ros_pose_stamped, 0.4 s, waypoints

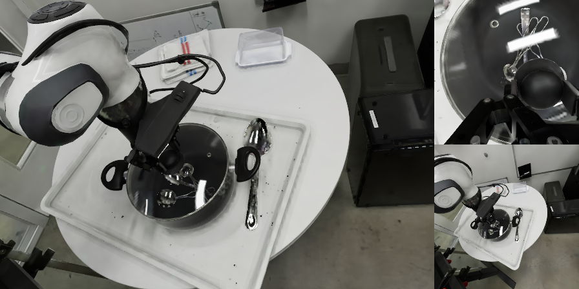R 511 -81 150, 0 1 -100, -100 0 0, 51. Camera 358 -449 615, 38 48 -79, 48 -83 -27
pose: {position: {x: 0.5115, y: -0.0813, z: 0.1504}, orientation: {x: -0.709, y: 0.706, z: 0.002, w: 0.002}}
gripper: {position: 0.0510}

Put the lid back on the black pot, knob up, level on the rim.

pose: {position: {x: 0.5099, y: -0.0812, z: 0.1504}, orientation: {x: -0.706, y: 0.708, z: 0.002, w: 0.002}}
gripper: {position: 0.0615}
